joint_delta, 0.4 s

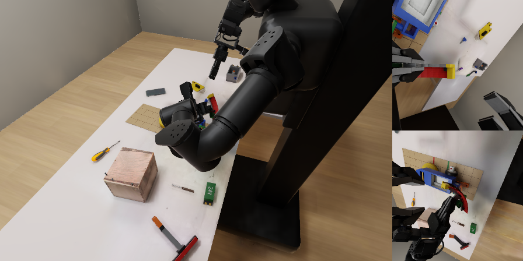R joints -59 -73 70 -149 36 -23 56, 241 -76 339, 20 49 -85, -27 86 43, 43. L joints -52 57 -87 -120 71 32 -25, 227 10 207, -26 -82 -52, -82 -10 57, 7. Camera 57 743 851, 21 -65 -73, -95 -31 0

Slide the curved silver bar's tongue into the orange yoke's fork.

R474490481521505440472501 L478512481448336467474493
